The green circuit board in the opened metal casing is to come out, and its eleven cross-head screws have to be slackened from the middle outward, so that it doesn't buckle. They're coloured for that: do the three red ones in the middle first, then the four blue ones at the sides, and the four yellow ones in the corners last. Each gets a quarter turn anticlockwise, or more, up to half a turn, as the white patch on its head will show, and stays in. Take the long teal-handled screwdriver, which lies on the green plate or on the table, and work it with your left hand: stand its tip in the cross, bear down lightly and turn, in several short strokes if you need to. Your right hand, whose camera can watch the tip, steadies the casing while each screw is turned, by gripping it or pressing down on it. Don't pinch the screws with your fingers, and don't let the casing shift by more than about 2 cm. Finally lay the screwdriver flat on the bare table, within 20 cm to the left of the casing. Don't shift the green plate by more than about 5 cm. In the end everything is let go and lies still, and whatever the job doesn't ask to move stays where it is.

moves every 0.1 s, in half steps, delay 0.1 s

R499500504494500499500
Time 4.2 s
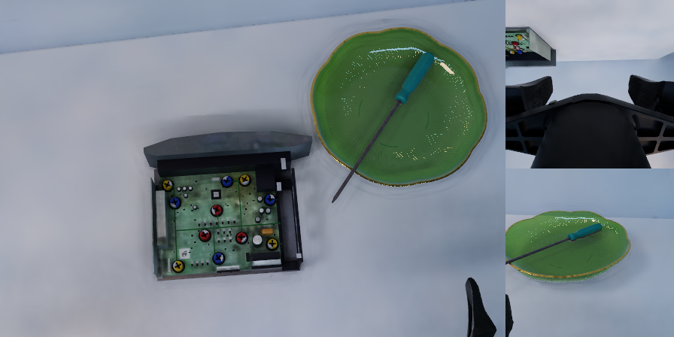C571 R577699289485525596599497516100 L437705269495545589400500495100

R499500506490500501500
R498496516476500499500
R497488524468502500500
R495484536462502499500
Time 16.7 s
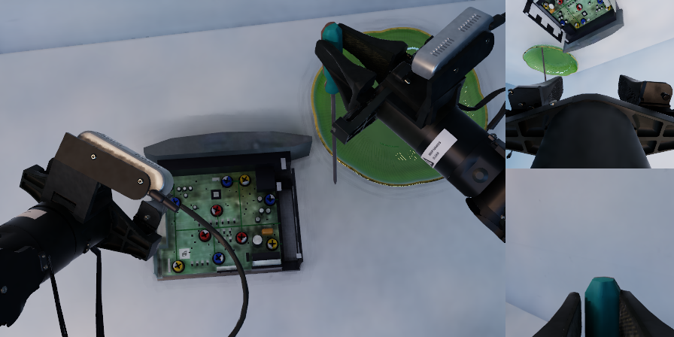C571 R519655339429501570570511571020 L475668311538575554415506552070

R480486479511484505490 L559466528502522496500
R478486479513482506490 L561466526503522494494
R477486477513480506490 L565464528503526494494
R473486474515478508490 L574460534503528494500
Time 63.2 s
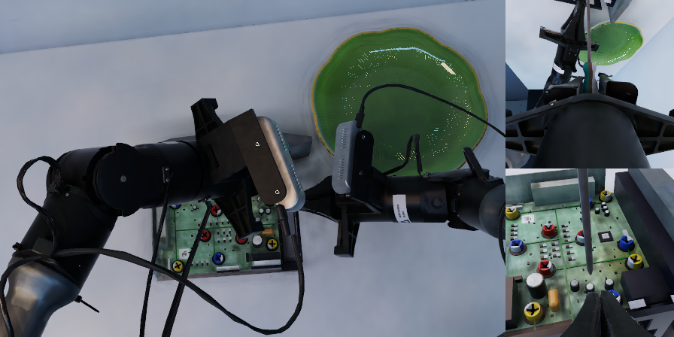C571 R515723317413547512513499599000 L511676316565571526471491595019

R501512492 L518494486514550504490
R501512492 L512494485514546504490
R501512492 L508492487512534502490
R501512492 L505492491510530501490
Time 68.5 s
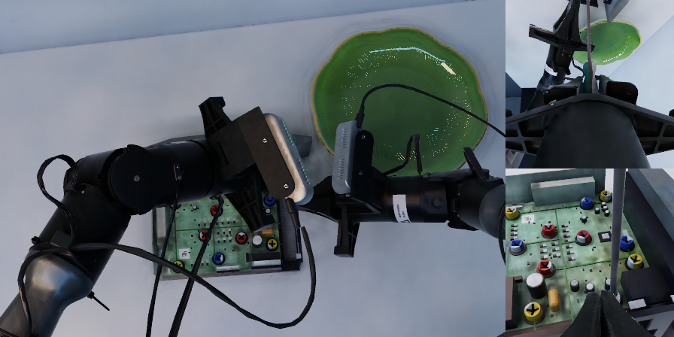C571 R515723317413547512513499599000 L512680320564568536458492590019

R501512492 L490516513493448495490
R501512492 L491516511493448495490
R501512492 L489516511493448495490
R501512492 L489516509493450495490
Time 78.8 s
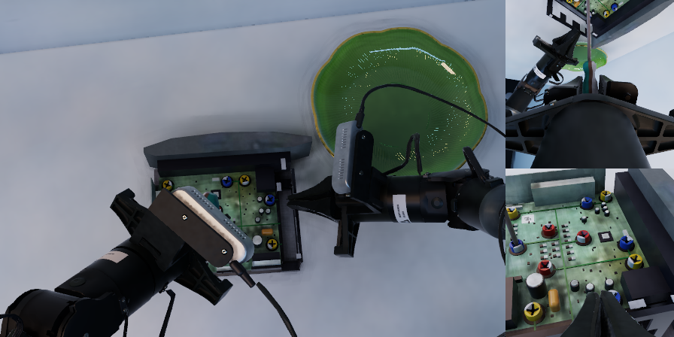C571 R515723317413547512513499599000 L493680304546566559422498563019

R501512492 L491512493496468499490
R501512492 L491514491496466499490
R501512492 L489514493494462499490
R501512492 L489514493494458499490
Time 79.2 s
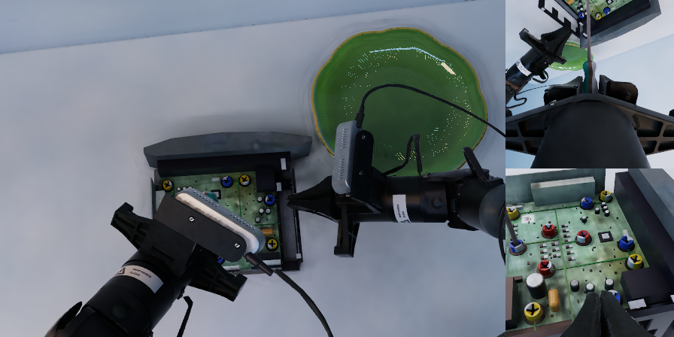C571 R515723317413547512513499599000 L492679304535566567412498548019

R501512492 L484514496492452497490
R501512492 L480512499491448495490
R501512492 L476512501491444493490
R501512492 L476512501491444491490
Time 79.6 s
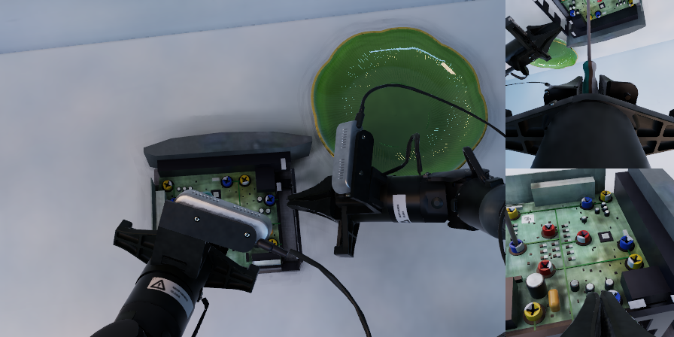C571 R515723317413547512513499599000 L490680305519567572403500525019

R501512492 L476512499493444491490
R501512492 L476512497493446491490
R501512492 L476514495493446491490
R501512492 L476514495493446491490
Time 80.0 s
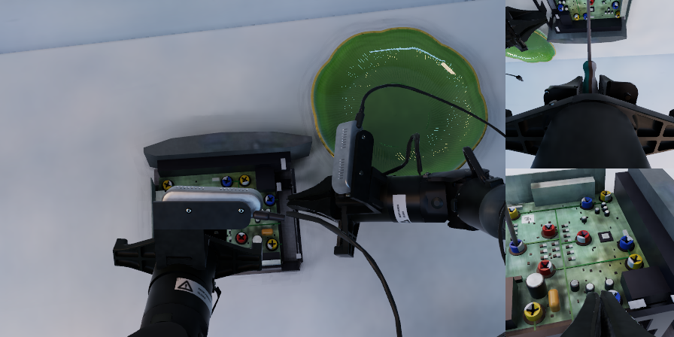C571 R515723317413547512513499599000 L487680306503568574400505499019

R501512492 L477514493493448491490
R501512492 L477514493493448491490
R501512492 L477514491493450491490
R501512492 L477514491493448489490
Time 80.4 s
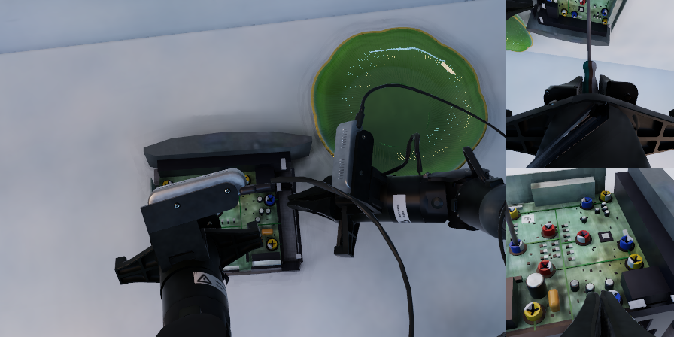C571 R515723317413547512513499599000 L482680305484570569406510468019

R501512492 L479508491495458489490
R501512492 L479502489497468490490
R501512492 L481490490501482492490
R501512492 L481478490503492492490
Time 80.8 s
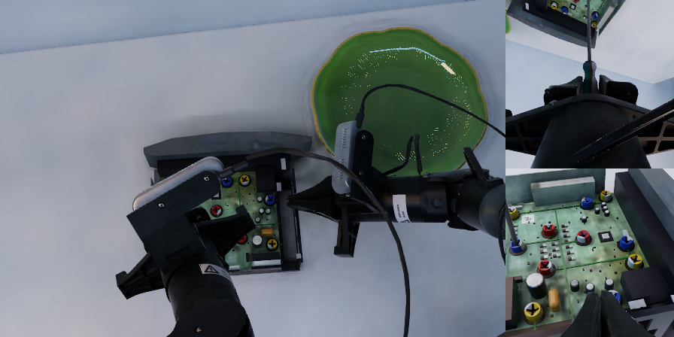C571 R515723317413547512513499599000 L479681305475572565413513452019

R501512492 L495468495504508497490
R501512492 L502456498508520501490
R501512492 L513450510509536505490
R501512492 L523448521511546509490
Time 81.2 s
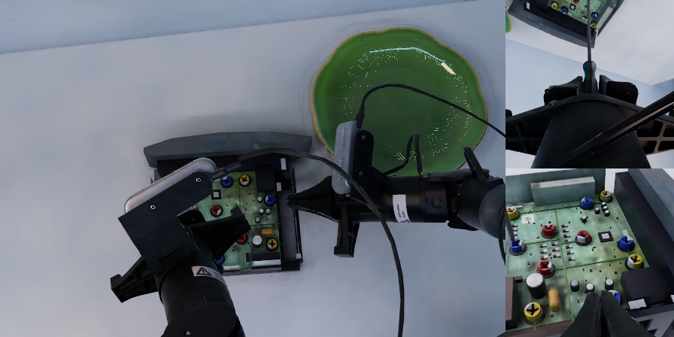C571 R515723317413547512513499599000 L479679304477573565412514454019

R501512492 L526456530513550512490
R501512492 L522462535513552512490
R501512492 L516468536513550512490
R501512492 L512472534513552512490
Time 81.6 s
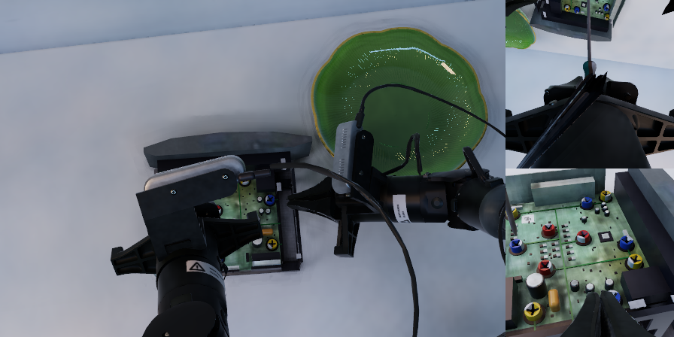C571 R515723317413547512513499599000 L484675308493570571402508482019

R501512492 L508476529513552510490
R501512492 L506474529513554508490
R501512492 L505474527513554506490
R501512492 L503472525513554506490
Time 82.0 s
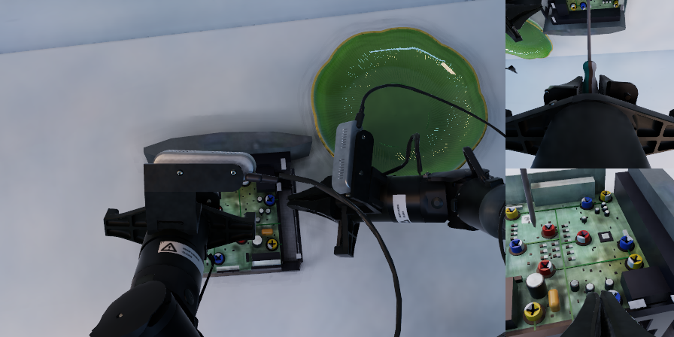C571 R515723317413547512513499599000 L486675313509570571401503510019

R501512492 L501472522515552506490
R501512492 L497472520515550506490
R501512492 L496472518516548504490
R501512492 L494472515514546504490
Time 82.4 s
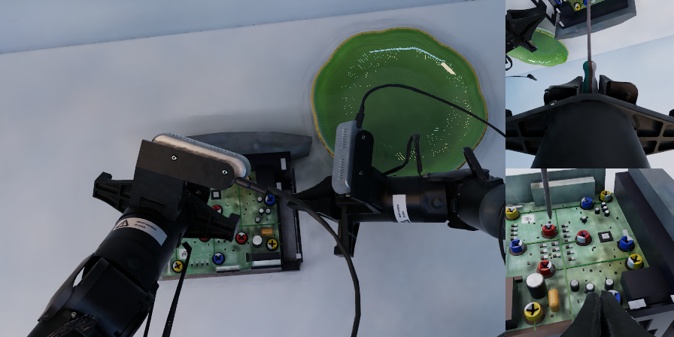C571 R515723317413547512513499599000 L486675316524570567406501534019

R501512492 L492472513516546502490
R501512492 L490472513516546504490
R501512492 L491474511516548504490
R501512492 L491478509513550506490
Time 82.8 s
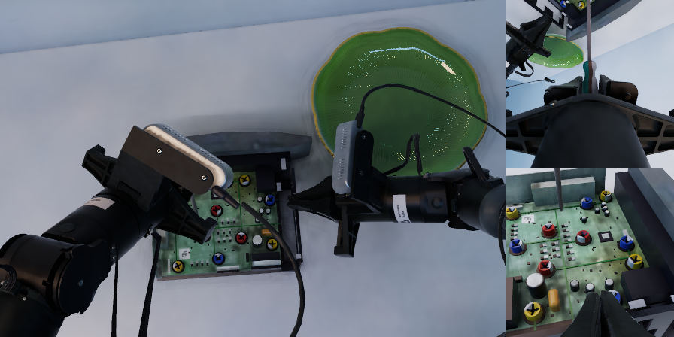C571 R515723317413547512513499599000 L485675317541568560418499557019

R501512492 L491480505515550508490
R501512492 L492480501515550508490
R501512492 L490484497515550510490
R501512492 L489486493513550510490
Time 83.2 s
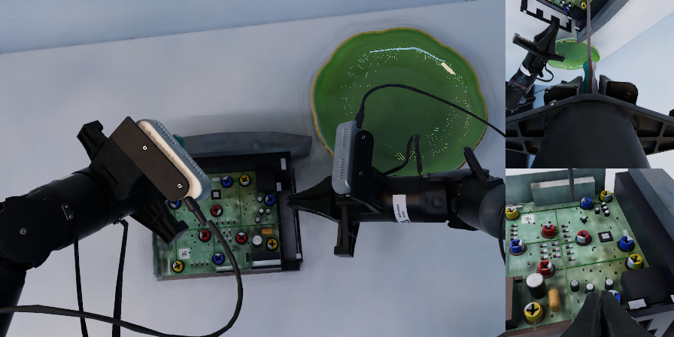C571 R515723317413547512513499599000 L484674317555568550437495577019

R501512492 L491492489513550512490
R501512492 L492496485515550512490
R501512492 L496498481513548512490
R501512492 L499500480513542510490
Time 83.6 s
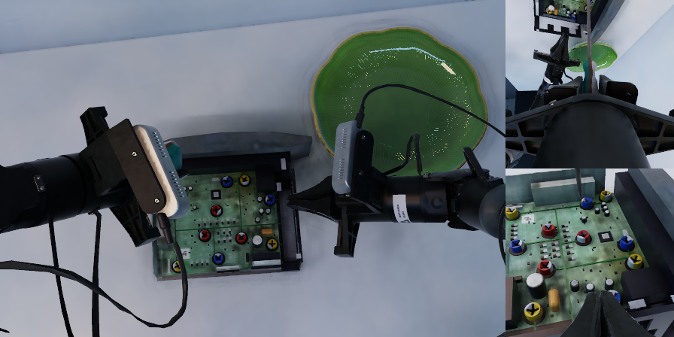C571 R515723317413547512513499599000 L483676315564569535463487592019

R501512492 L500496482509532507490
R501512492 L500498484507528507490
R501512492 L500498488507526507490
R501512492 L499500490507522507490
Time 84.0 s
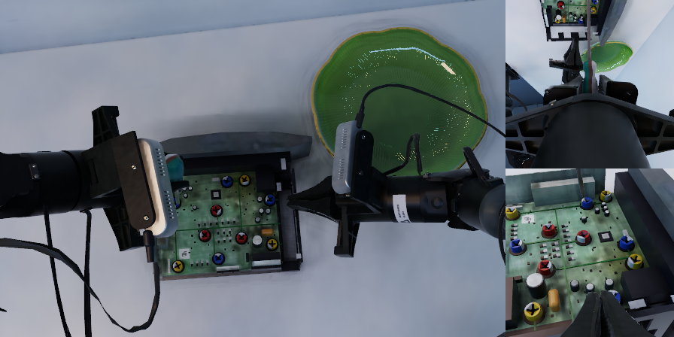C571 R515723317413547512513499599000 L484677313567570525480484597019

R501512492 L497500492505518507490
R501512492 L495500491505514507490
R501512492 L495496493505510505490
R501512492 L495494495506506503490
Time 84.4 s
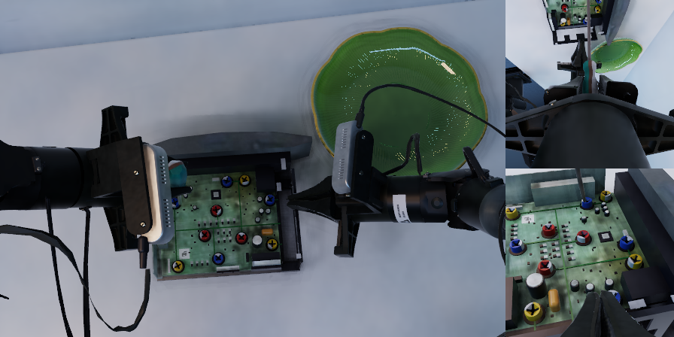C571 R515723317413547512513499599000 L485678311568570521488483598019

R501512492 L494492497504504502490
R501512492 L494492499
R501512492 L494492499
R501512492 L494492499
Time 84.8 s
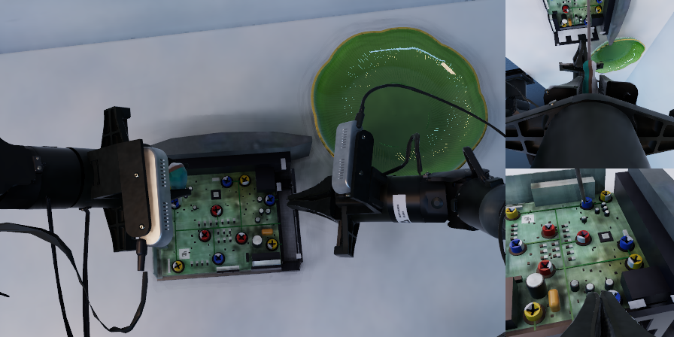C571 R515723317413547512513499599000 L485678311568570520490482598019

R501512492 L494494497
R501512492 L496494498
R501512492 L496494498
R501512492 L498494498
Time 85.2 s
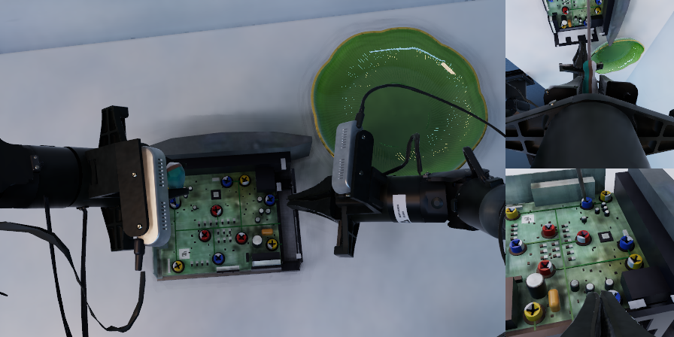C571 R515723317413547512513499599000 L484678312568571520490482598019

R501512492 L500494498
R501512492 L500496498
R501512492
R501512492
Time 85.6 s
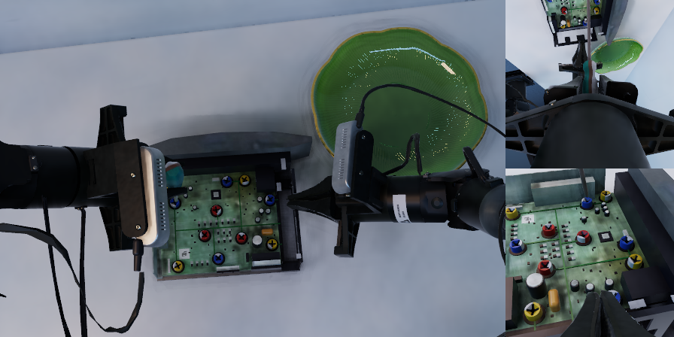C571 R515723317413547512513499599000 L484678312567571521490481598019

R501512492
R501512492
R501512492
R501512492 L498502498
R501512492 L498504500498498500490
R501512492 L496504501
R501512492 L498510504
R501512492 L498514504496498501490
R501512492 L499516506
R501512492 L499518506494498499490
R501512492 L501516506
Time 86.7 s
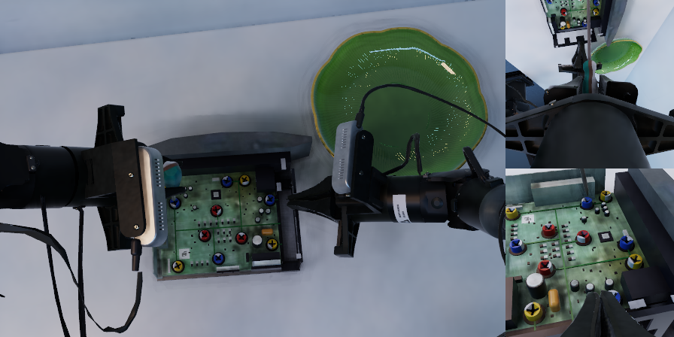C571 R515723317413547512513499599000 L483678312567571521490481598019

R501512492 L501514506
R501512492 L501512506
R501512492 L501510506
R501512492 L501510504
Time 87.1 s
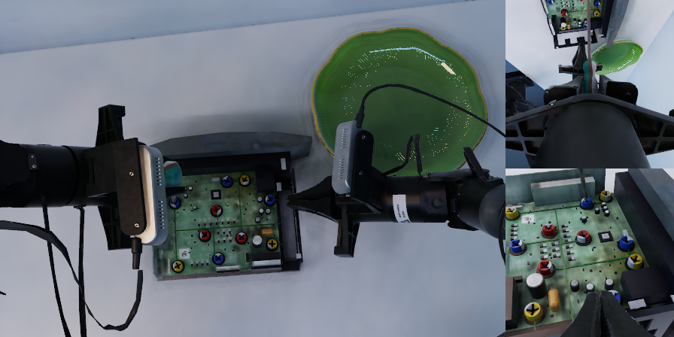C571 R515723317413547512513499599000 L483679312567571520490482598019

R501512492 L501506504
R501512492 L499504504
R501512492 L499504504
R501512492
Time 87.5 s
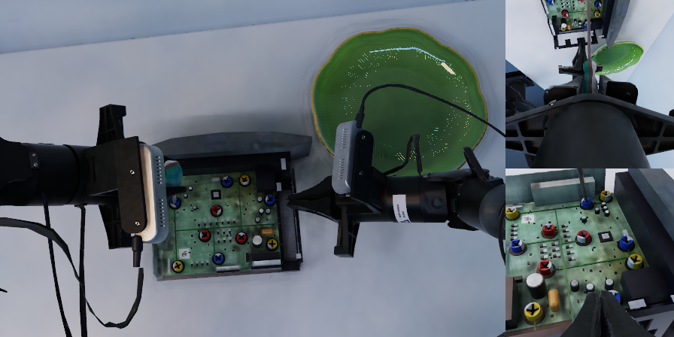C571 R515723317413547512513499599000 L483679312567571520489483598019

R501512492
R501512492
R501512492
R501512492
R501512492 L500506502
R501512492 L497510506496498501490
R501512492 L495512509494488499490
R501512492 L492512513495478495490
